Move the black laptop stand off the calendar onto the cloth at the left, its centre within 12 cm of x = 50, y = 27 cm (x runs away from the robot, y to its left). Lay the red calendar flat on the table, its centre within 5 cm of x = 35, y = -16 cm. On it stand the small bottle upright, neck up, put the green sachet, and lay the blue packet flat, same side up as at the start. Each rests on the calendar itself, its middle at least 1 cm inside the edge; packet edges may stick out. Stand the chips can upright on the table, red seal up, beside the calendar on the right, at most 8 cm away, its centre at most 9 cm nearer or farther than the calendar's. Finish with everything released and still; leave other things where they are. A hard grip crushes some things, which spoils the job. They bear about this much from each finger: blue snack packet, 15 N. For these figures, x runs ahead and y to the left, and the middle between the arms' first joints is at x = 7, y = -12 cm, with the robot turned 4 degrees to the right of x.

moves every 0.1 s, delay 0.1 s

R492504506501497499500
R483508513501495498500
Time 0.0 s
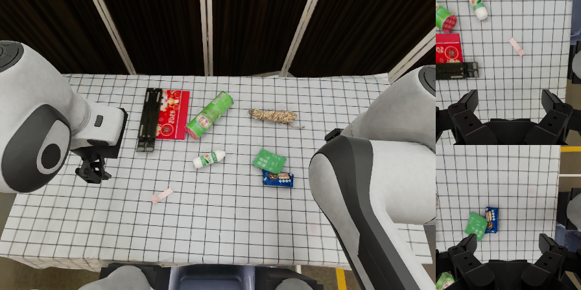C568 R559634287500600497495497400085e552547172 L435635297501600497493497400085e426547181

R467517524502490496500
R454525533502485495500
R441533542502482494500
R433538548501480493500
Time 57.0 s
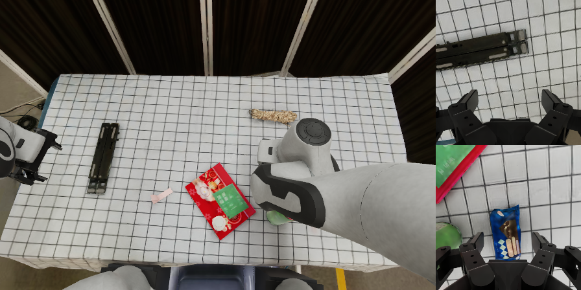C568 R547692302500600500515500599066e552542229 L378667303500600500477500403085e427539217

R508509496500495500500
R504505498500496500500
R503502499
R503501499
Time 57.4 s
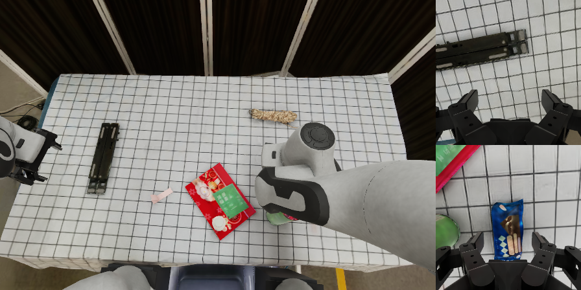C568 R548694301500600500512500599066e553543230 L378667303500600500477500403085e427539217

R504501499
R504501499
R503501498
hold
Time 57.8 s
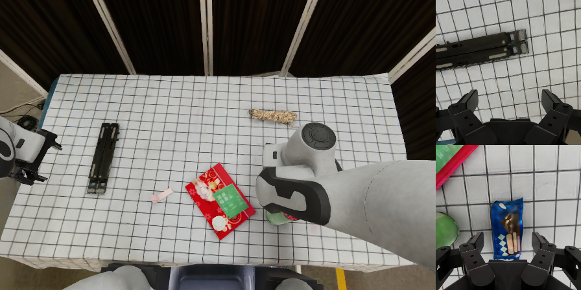C568 R549695301500600500511500599066e554543231 L378667303500600500477500403085e427539217

hold
R498500499
R498499500
hold
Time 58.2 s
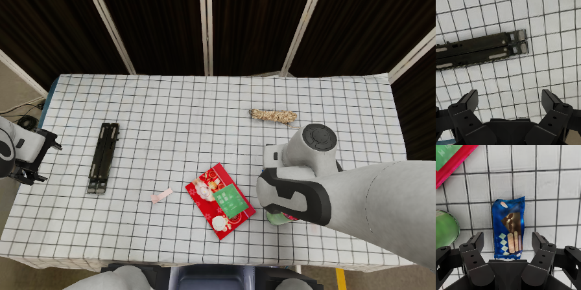C568 R549695301500600500510500599066e554543231 L378667303500600500477500403085e427539217

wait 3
R500505500
R500511500500501500500
R500517500
R500521499
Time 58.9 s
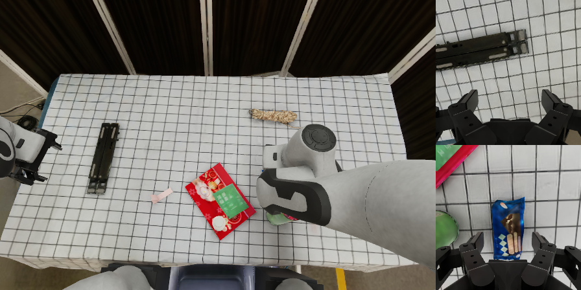C568 R549696301500600501510499600066e554543232 L378667303500600500477500403085e427539217

R500521500
R501519500
R500515502
R500512503
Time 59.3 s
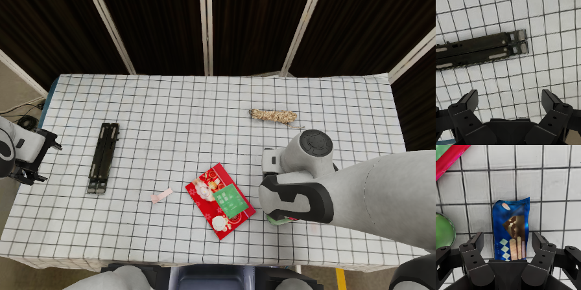C568 R549701300500600501510499600066e556545237 L378667303500600500477500403085e427539217

R499509504
R498506505
R498504505
R498503504
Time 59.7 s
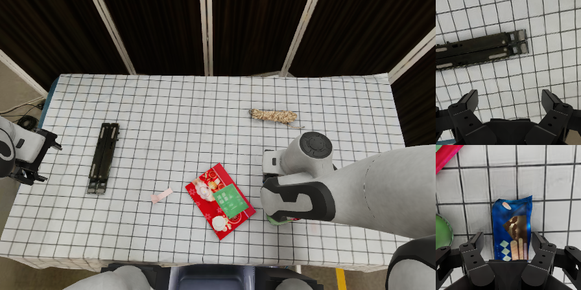C568 R549703300500600501510500600066e557546239 L378667303500600500477500403085e427539217

R498502504500502500487
R498502504500502500487
R498502503500502500484
R499502502499501500493
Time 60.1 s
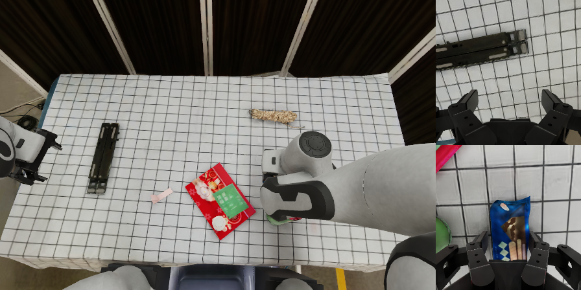C568 R549703300500600501511499599053e557546240 L378667303500600500477500403085e427539217

R499501501499501500494
hold
R500489499
R500476499
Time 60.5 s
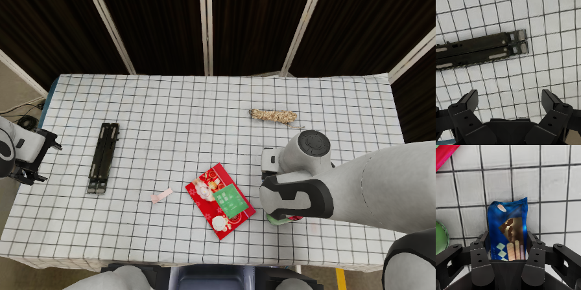C568 R549703301500600501512499599047e557546239 L378667303500600500477500403085e427539217

R496464498499499500500
R495453497500496499500
R485455495500492499500
R475462492500488498500
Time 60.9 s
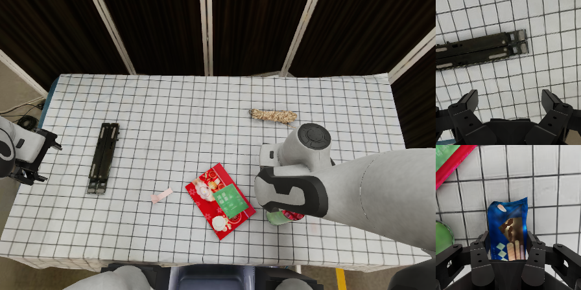C568 R546697302499600500512500599047e555544235 L378667303500600500477500403085e427539217

R456475488500482499500
R440486486500478499500
R425493485499473500500
R417495485499471500500
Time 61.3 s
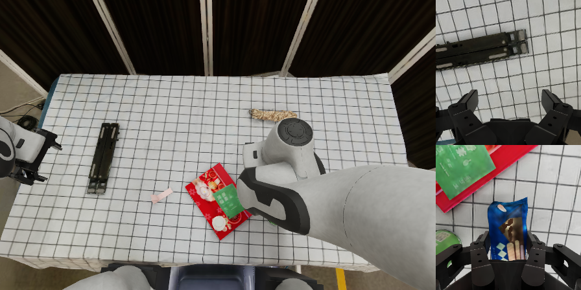C568 R532690302500600501495499600047e549542227 L378667303500600500477500403085e427539217

R414496489499469500500
R414498492498468499500
R424500494498472499500
R433502496498476499500
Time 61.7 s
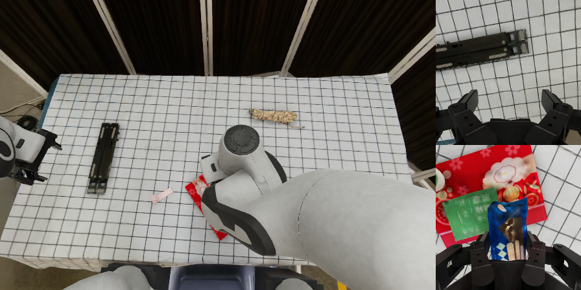C568 R502689298499600502460498592047e544543230 L378667303500600500477500403085e427539217

R447508497497481499500
R458514498497485499500
R473523499497490499500
R484530500498493499500
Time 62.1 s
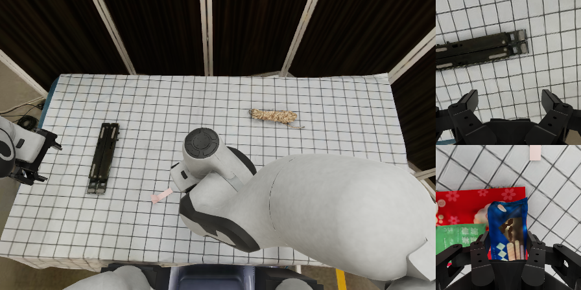C568 R486692297499600502445498583047e542547238 L378667303500600500477500403085e427539217

R493528501498497499500
R497522502
R498514503
R498507503
